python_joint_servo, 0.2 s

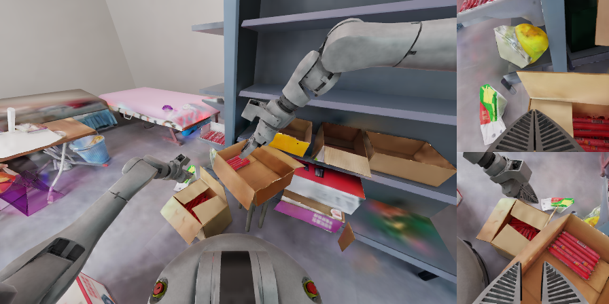R joints 68 -54 -104 -119 86 -59 17, 500 -39 653, 25 42 -87, 94 -32 12, 29. L joints 37 38 16 -107 -5 59 -30, 638 240 392, 63 -23 -74, -56 -79 -24, 0. Base. Camera 38 24 987, 81 0 -58, 0 -100 0
right.servo_j([1.185, -0.948, -1.816, -2.074, 1.501, -1.037, 0.304])
right.gripper.move(0.029)
left.servo_j([0.647, 0.664, 0.280, -1.862, -0.086, 1.025, -0.518])
left.gripper.move(0.000)
base.move(0.000, 0.000, 0.000)

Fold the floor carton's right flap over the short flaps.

right.gripper.move(0.030)
left.servo_j([0.516, 0.626, 0.352, -1.772, -0.074, 1.053, -0.531])
